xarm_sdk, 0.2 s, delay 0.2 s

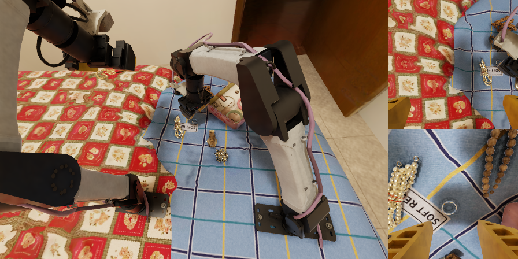R 335 80 58, 3 8 -100, 77 -64 -3, 46. L 274 271 306, 46 -2 -89, 1 -100 3, 94. Camera -57 -5 562, 52 13 -84, 12 -99 -8
right.set_servo_cartesian([334.5, 80.4, 58.1, -178.5, -4.4, 50.0])
right.set_gripper_position(415)
left.set_servo_cartesian([273.8, 271.4, 306.4, 178.3, -27.4, 1.3])
left.set_gripper_position(850)

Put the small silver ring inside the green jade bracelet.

right.set_servo_cartesian([332.5, 81.3, 60.3, -179.6, -4.9, 49.9])
right.set_gripper_position(425)
left.set_servo_cartesian([273.8, 271.4, 306.5, 178.3, -27.4, 1.3])
